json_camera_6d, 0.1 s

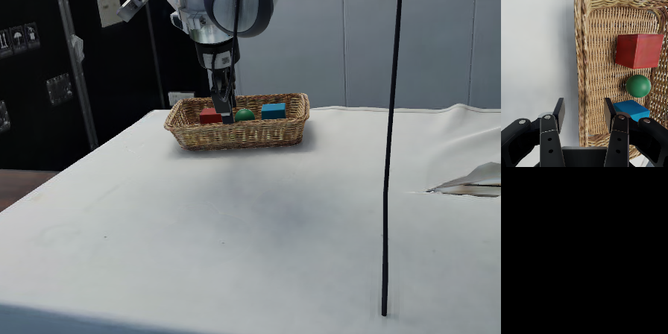R -41 -108 1056, 12 74 67, 7 -68 73, 50. Camera 388, -9 -92 -38
{"arm": {"position": [-0.041, -0.108, 1.056], "rotation": [-0.990, 0.046, 0.134, 0.069, -0.676, 0.734], "gripper": 0.050}}

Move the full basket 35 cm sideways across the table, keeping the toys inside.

{"arm": {"position": [-0.035, -0.094, 1.064], "rotation": [-0.994, 0.062, 0.095, 0.029, -0.673, 0.739], "gripper": 0.050}}
